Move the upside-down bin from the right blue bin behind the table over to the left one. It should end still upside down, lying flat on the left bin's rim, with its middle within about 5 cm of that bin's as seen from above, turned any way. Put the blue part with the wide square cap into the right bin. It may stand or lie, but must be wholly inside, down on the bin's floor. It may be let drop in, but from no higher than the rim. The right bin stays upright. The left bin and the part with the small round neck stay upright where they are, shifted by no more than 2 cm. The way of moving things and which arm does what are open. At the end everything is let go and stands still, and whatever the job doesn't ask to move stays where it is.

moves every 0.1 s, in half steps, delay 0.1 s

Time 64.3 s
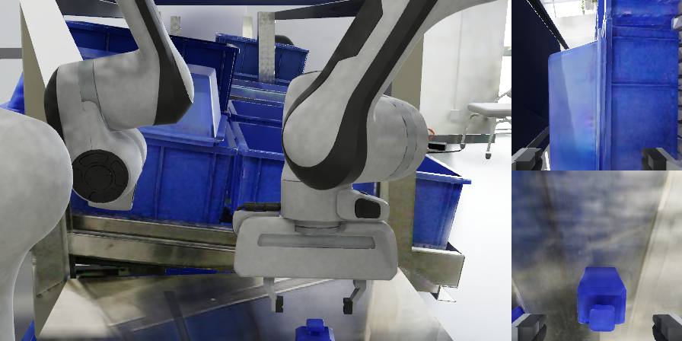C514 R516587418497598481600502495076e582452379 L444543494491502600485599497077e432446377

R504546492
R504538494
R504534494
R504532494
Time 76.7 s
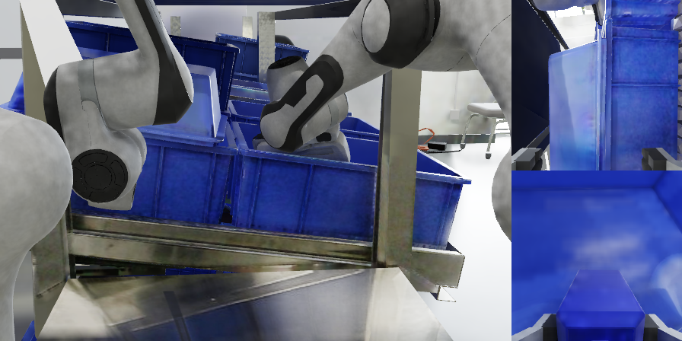C514 R530585566520594528595488473048e560500445 L444543494492502600485599497077e432446377

R487534513494496508490
R487528513494494506490
R487524511496494506490
R487522511496494506490
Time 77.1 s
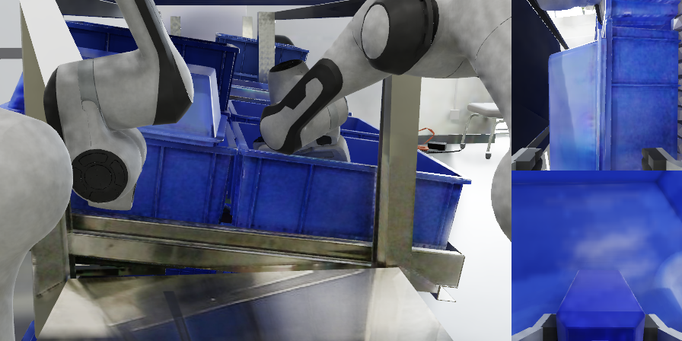C514 R530587566519594527595488473048e560502446 L444543494492502600485599497077e432446377

R489522509496494506490
R491520510496496504490
R496514508
R498508506
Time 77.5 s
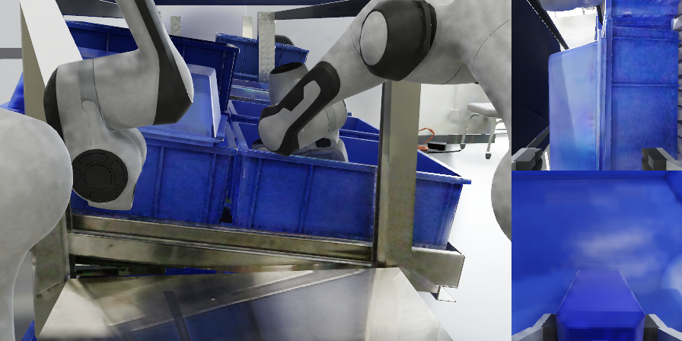C514 R528590567517595525596489475048e560504447 L444543494492502600485599497077e432446377

hold
hold
R500494498
R500496496
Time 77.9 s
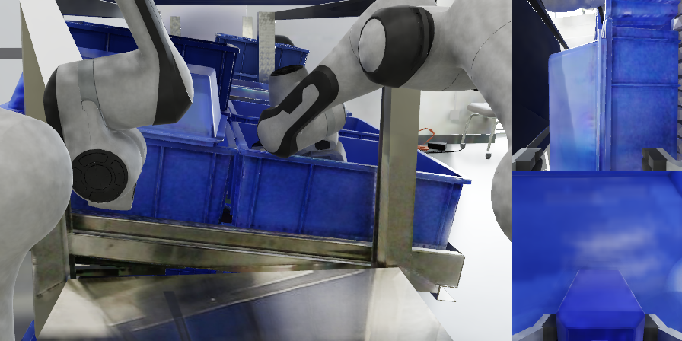C514 R528590568517595525596490475048e559506448 L444543494492502600485599497077e432446377

R500498496
R500498496
R500498496
R500498496
R500498496
R500498496
R500498496500500500522
R500498496500500500522
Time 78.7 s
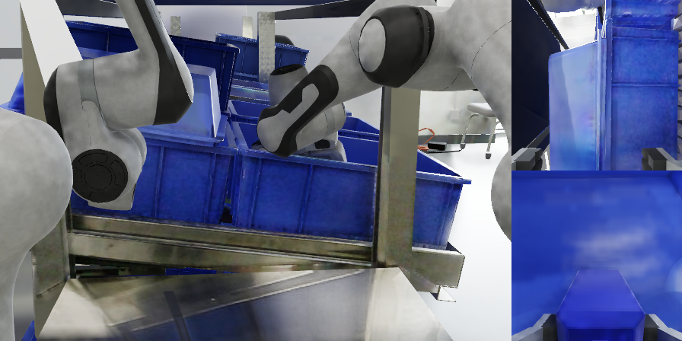C514 R528590568517595525596490475048e559506448 L444543494492502600485599497077e432446377

R500498496500500500522
R500498496500500500505
R500498496
R502500496
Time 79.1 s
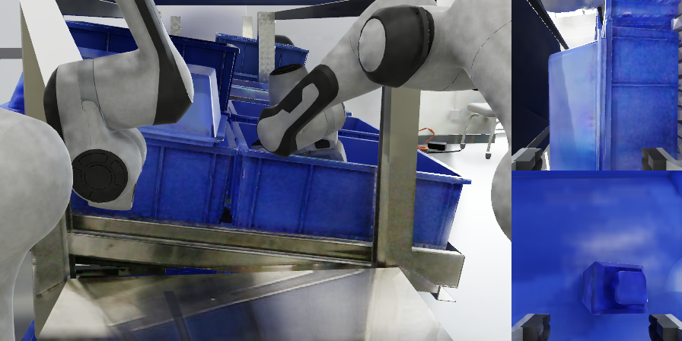C514 R528590568516595525596490475070e559506448 L444543494492502600485599497077e432446377

R502500496
R502500496
hold
R502480496506500496500
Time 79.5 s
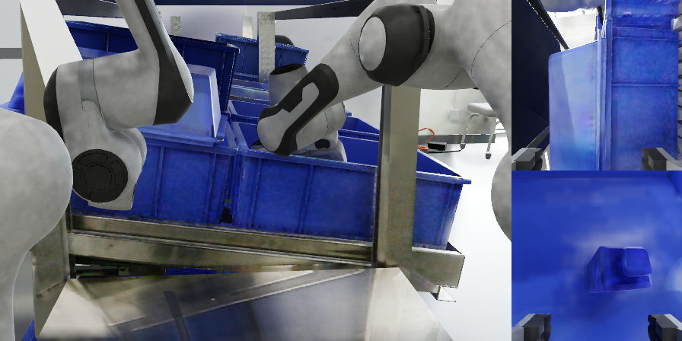C514 R528590567517595525596490475070e559505447 L444543494492502600485599497077e432446377

R502460496512500493500
R503424488525494485500
R503396482535490478500
R504386468540482474500
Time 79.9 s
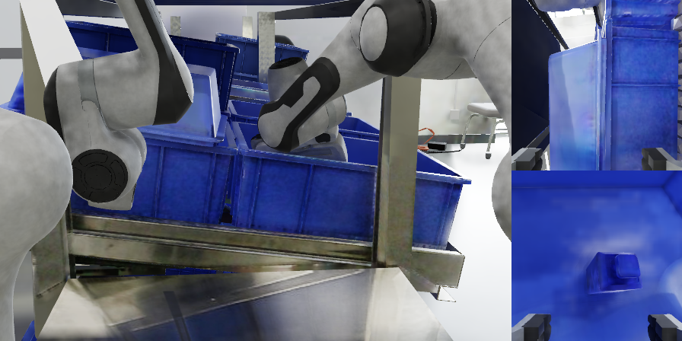C514 R528584567519593530597488477070e559501445 L444543494492502600485599497077e432446377

R505384454540476474500
R507396442535470478500
R510406436533468482500
R510418426529464484500
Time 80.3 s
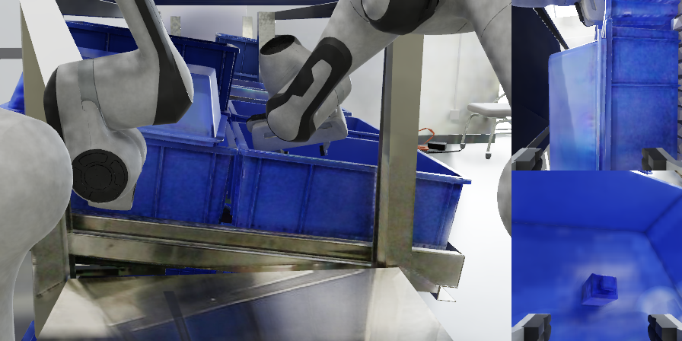C514 R528565563524582552597479488070e558484435 L444543494492502600485599497077e432446377

R511426420527462486500
R507436410525464489500
R506444402521466491500
R501452406516472495500
